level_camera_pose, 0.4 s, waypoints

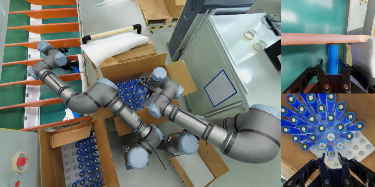R 165 907 336, -1 100 -1, 46 1 89, 50. L -433 1034 588, 31 95 7, 93 -31 21, 63. Camera 1083, 11 93 35, 99 -11 0
R541727334499600499546501589050 L392758397531595507593469521063

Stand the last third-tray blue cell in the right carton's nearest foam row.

R541724334499600499546501589050
